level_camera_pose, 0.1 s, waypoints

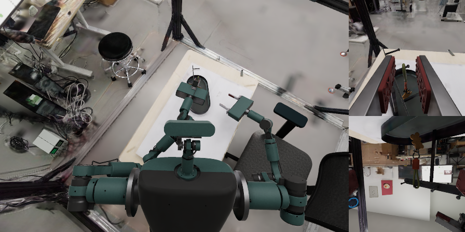R 314 1060 471, -71 29 65, -68 -1 -73, 85. L 116 906 521, 33 34 88, 93 4 -36, 18. Camera 1185, -1 95 33, 100 1 0
R578765368429529565432499427085 L529727380533534588593504464018

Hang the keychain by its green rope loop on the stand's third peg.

R578764368430528565432500427086 L529725379533536587593504463017
